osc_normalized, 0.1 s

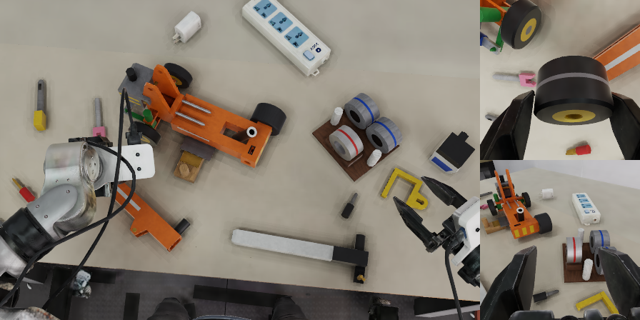R 305 -215 160, 68 71 -20, 72 -69 0, 48. L 297 234 94, 32 1 -95, -92 -22 -31, 56. Camera 60 -6 935, 32 5 -95, 15 -99 0

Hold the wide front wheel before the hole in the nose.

[0.000, 0.000, 0.000, 0.000, 0.000, 0.000, -0.18, -0.007, -0.093, 0.000, -0.132, -0.061, 0.118, 0.02]
